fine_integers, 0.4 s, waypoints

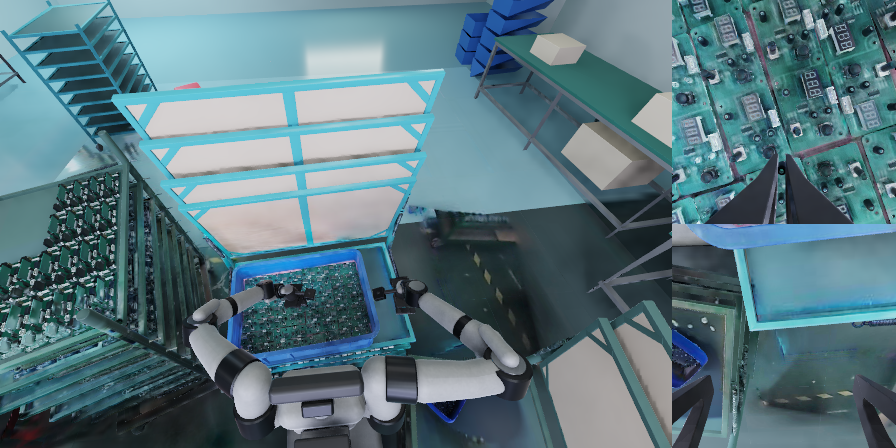R 314 -298 212, 3 -2 -100, 100 0 3, 89. L 395 81 60, -11 -45 -89, -97 26 -1, 5. Camera -76 -41 1218, 61 -3 -79, -8 -100 -2
31414,-29788,21218,22015,21902,119,8927,39513,8137,6049,16624,-21768,4161,466

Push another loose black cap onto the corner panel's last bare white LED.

31410,-29787,21212,22016,21897,111,8930,32955,15565,6117,10617,-24691,2525,39
